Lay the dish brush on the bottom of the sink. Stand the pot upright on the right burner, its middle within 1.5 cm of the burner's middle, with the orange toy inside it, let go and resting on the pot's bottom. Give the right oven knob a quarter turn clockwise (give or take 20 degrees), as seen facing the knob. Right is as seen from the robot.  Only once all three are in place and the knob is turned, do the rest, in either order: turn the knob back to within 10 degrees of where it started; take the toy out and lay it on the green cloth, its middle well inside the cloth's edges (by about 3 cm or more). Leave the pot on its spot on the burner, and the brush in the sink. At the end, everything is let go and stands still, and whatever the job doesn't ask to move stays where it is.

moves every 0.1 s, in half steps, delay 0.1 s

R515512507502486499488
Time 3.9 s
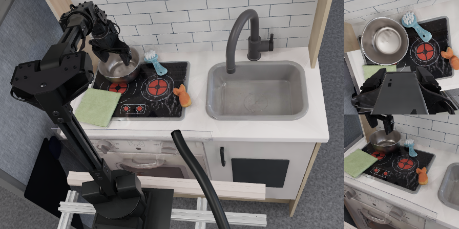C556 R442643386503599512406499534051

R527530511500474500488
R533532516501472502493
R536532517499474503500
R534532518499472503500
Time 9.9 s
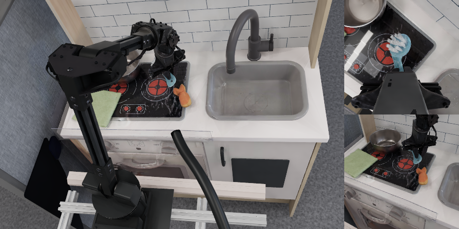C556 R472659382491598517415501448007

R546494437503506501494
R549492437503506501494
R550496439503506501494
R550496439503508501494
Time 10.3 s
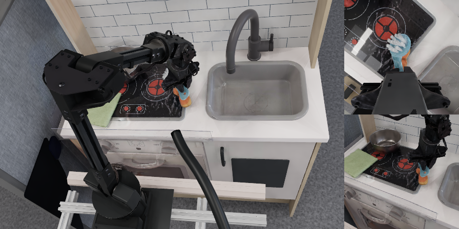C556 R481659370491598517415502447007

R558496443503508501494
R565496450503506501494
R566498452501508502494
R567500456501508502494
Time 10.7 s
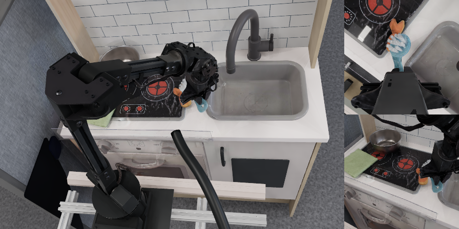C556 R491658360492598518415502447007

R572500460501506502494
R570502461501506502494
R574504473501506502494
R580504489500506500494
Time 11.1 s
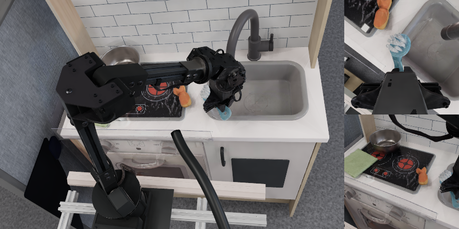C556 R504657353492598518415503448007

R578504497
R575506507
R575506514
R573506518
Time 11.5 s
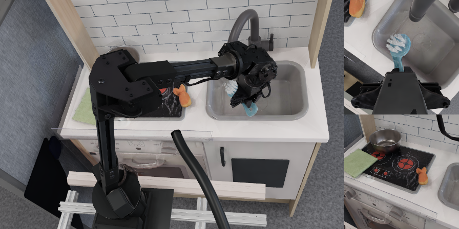C556 R519656355493598519413503450007

R559508532
R544508550
R535508558
R519534552
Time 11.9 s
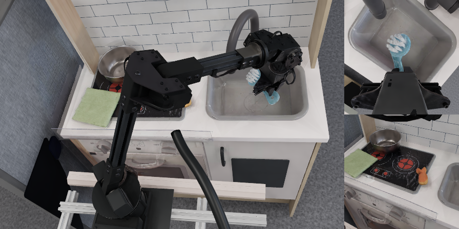C556 R530656362493598519413504451007

R503560544
R497564531
R499566516
R499570506
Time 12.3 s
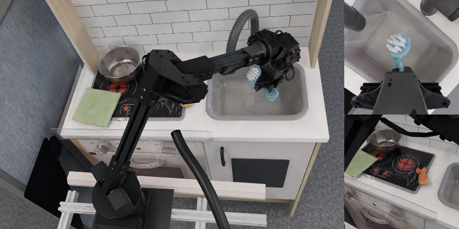C556 R531666369491598518413502450007

R496566498
R492560496
R495552496
R496544498
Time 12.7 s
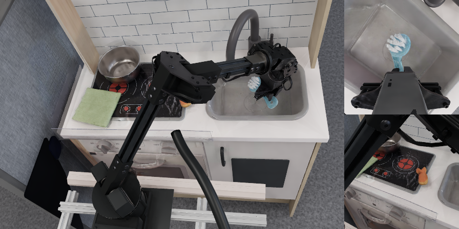C556 R532676370493598518413503450007

R498538497
R498532497
R499526498
R499522498
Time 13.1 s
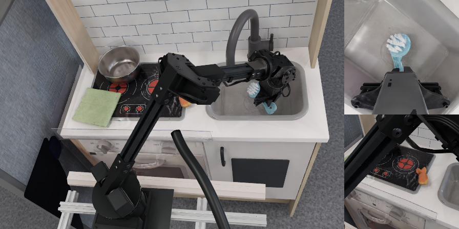C556 R531682370493598518413502450007

R502522499
R503520501
R503520501
R503518501
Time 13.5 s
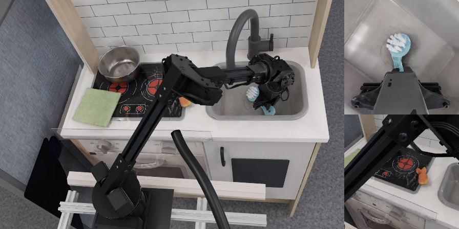C556 R531685369491598517413501450007

R504510499503502501528
R504506499503502501528
R504508499503502501521
R506504501
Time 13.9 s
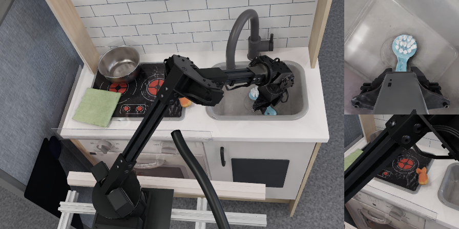C556 R531687369491598517413501450032

hold
hold
hold
hold
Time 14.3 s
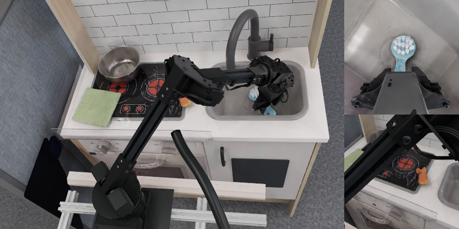C556 R531687370491598518413501450034

hold
hold
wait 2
R506450498
R511400495
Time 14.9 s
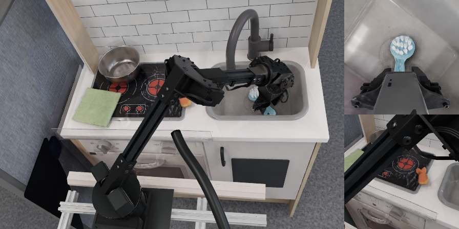C556 R531687370491598518413501450034

R496382488499500498513
R487380485500502493513
R459426472495504496507
R433468463490504500500
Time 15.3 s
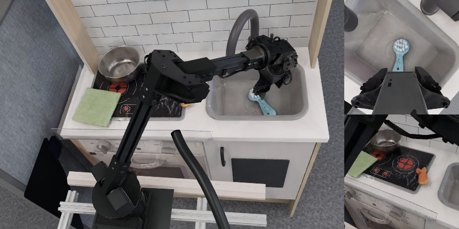C556 R530667369493598520413504451046

R428484462490502500500
R426484473492502496500
R424486482492502496500
R423488483492502496500
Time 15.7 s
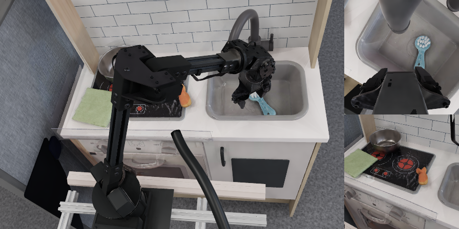C556 R517665361494599514411501455046

R422488500492500496500
R423488515492500496500
R425488525492500496500
R426490529492500496500
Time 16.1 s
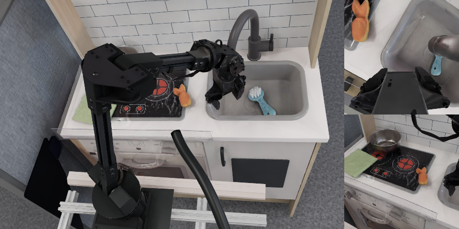C556 R503663362496599509409500459046

R426490534491498494500
R432492532492496496500
R452494518495496496500
R460496508496498498500
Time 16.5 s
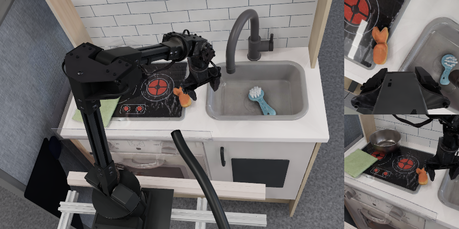C556 R491662369499600506408501461046

R461494507494500499500
R462494509495498496500
R467494505495498496500
R472494502
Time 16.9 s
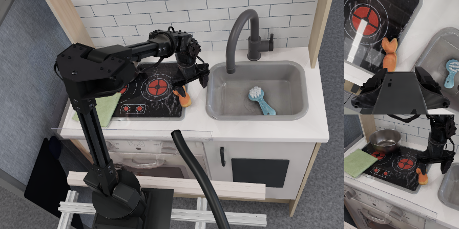C556 R485662372501600504407502462046

R476496500
R479498498
R479498498494498499500
R482496498
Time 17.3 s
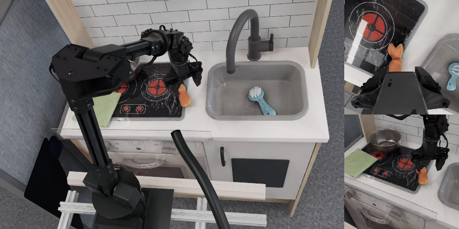C556 R481661373501600504407502462046

R482496498
R488496496
R493496493
R495496493
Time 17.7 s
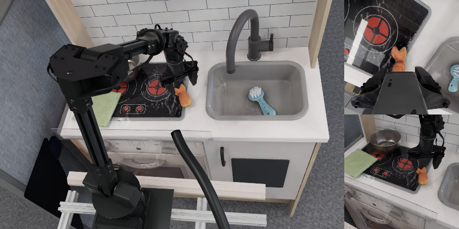C556 R479661374501600504407502462046

R495498493
R495496493
R495496493
R497498495
R498500497
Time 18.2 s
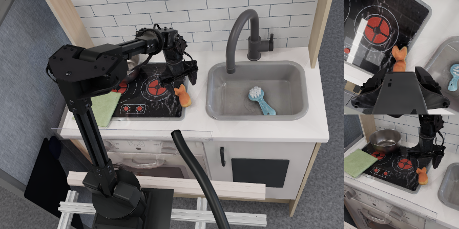C556 R479661374501600503408502462046

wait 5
R502530499
R502560496
R503550498
R504548495
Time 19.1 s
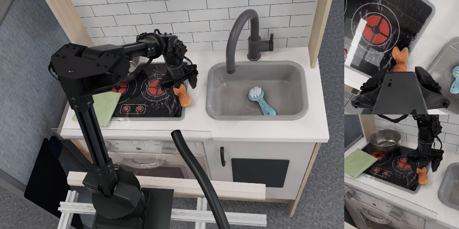C556 R479665373502600503408503461046

R504544499
R504532499500502500460
R503516498497502499460
R506506501500500500468
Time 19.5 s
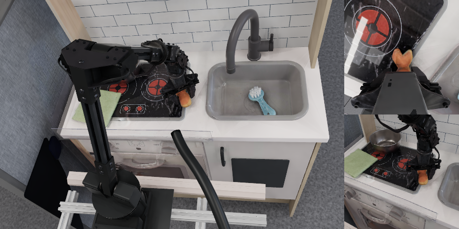C556 R478672373501600502408502461026

R504506502502500499482
R504506502502502499482
R504504502503502501482
R503464505
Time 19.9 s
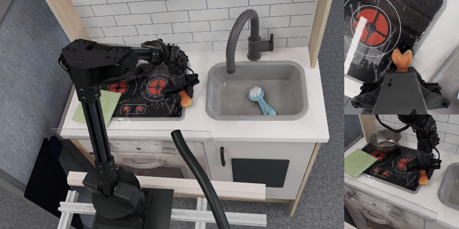C556 R479672373502600502408502461019

R504422512
R502404511
R503396515508500497490
R500438507
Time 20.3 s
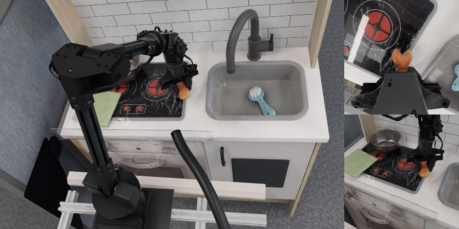C556 R479661372501600499408500462019

R502474506
R498492504
R498494504
R499494503
R498492504
R499494503
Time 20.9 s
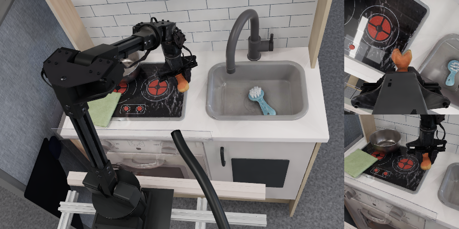C556 R479656373502600501407502462019

R499496503
hold
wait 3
R474502515501516502490
R449504532501532502490
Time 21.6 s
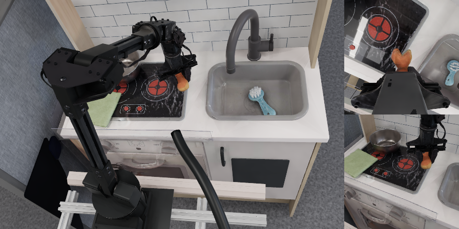C556 R479655374502600501406502465019

R440504539502534503490
R438506538502532503490
R442508535501534502490
R440508536501534502490
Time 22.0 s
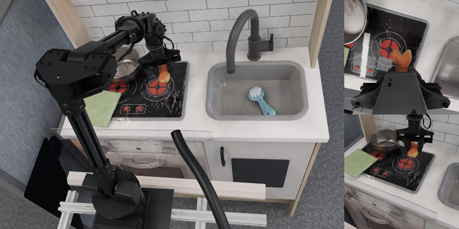C556 R468654381500600505400501491019

R441506538504532502490
R440508536502532503490
R441508538502532503490
R442510535501532502490
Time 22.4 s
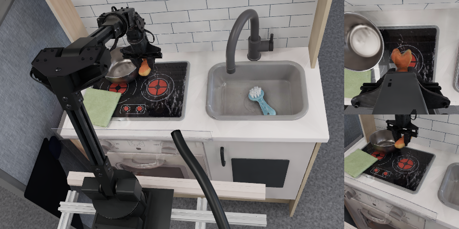C556 R457653388499600507402498518019

R442508535501534502490
R445508536503534501490
R445510536503532501490
R445510536501532502490
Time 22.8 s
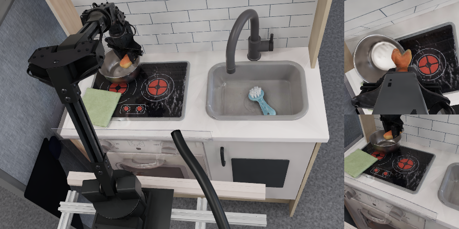C556 R445653396498599511411493545019

R453528530500526500490
R463544523499522498490
R481558511498510497490
R496558501
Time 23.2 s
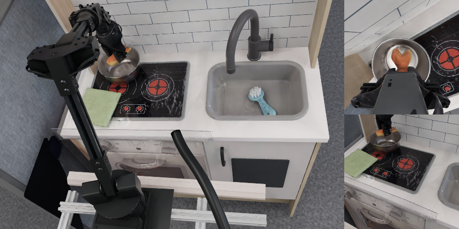C556 R436657401498599511421492561019

R505550497
R505544494
R506542491
R506534491
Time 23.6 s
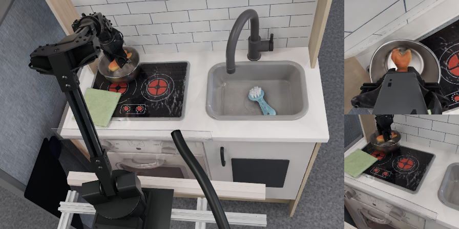C556 R436664402498599513421491560019

R505528494
R507528495
R507528495
R505530494
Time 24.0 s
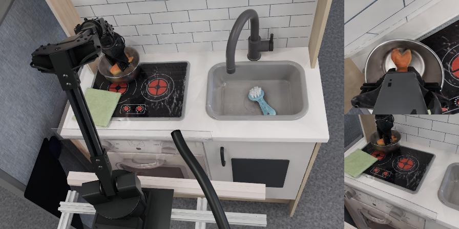C556 R436667402498599513421491560019

R507526495
R507522495499500498520
R505516494499500498520
R507512495499500498516
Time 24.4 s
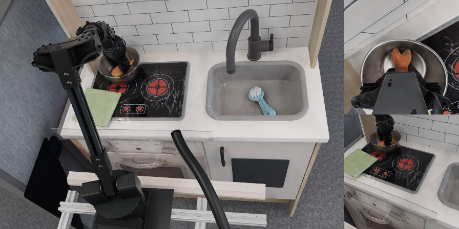C556 R436669402498599513421491560029

R505512494
R507512495
R505512497
R505510497
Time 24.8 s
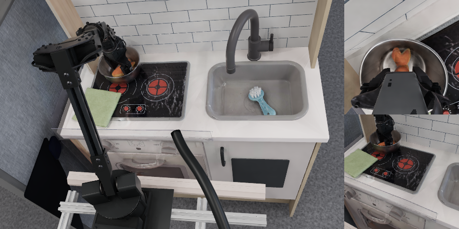C556 R436670402498599513421491560038

R505506497
R503504498
hold
hold
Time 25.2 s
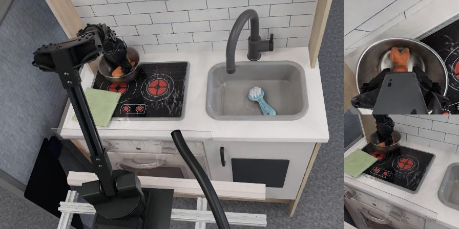C556 R436671401499599512421492560038

hold
R503482505
R504464509
R502450506
R501440502
R509422492504502502493
R515410483505506504493
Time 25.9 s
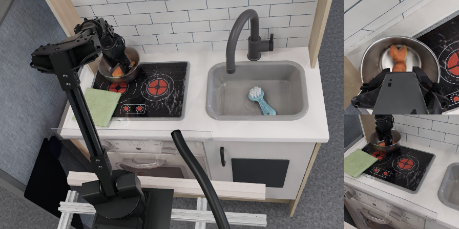C556 R436665400499600510421494561036

R525440473507516510495
R532474468506522515500
R532494468503520515500
R527494479505518511500
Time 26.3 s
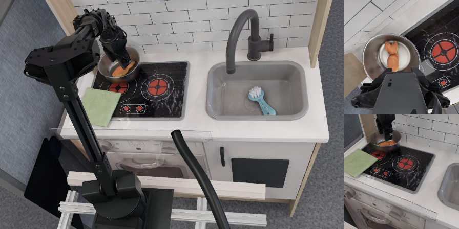C556 R440656395495599512427488568031

R520492484506514508500
R515492487506512508500
R515494490503510508500
R512492489503508508500
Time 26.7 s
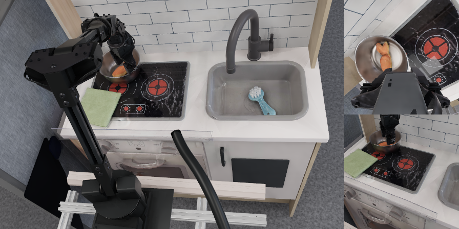C556 R444656392491598515434483573031

R512494489505508507500
R512494492505510507500
R508494494503508505500
R506494498
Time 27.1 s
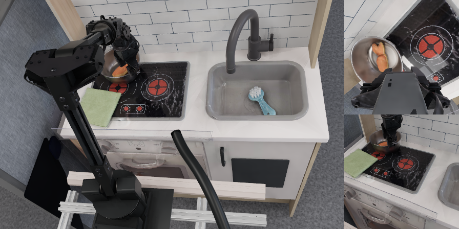C556 R446656390488598516438480576031

R502492499
R503494501
R501492502
R501492502
R501494502
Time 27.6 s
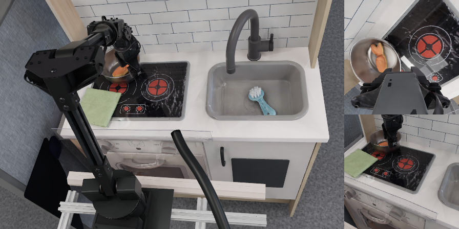C556 R446656389488598517439479577031

R501496502
hold
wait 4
R491528504
R481552508
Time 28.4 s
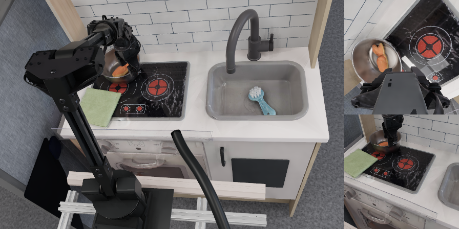C556 R447656390487597519440477577031

R481544501
R485542496493498500500
R486536500
R488528501498498501470
